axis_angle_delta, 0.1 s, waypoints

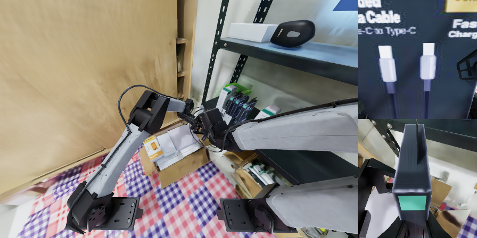R 329 -169 450, 75 -21 -63, -46 -85 -26, 16. L 359 -161 402, -45 -85 -27, -87 36 34, 87. Camera -6 0 863, 69 1 -72, 1 -100 0

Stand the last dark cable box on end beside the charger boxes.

right position: 0.9 0.1 0.4; rotation: -0.22 -0.95 0.21 0.8; gripper: 0.0
left position: 0.0 -0.2 0.5; rotation: -0.47 -0.71 -0.52 0.7; gripper: 9.8
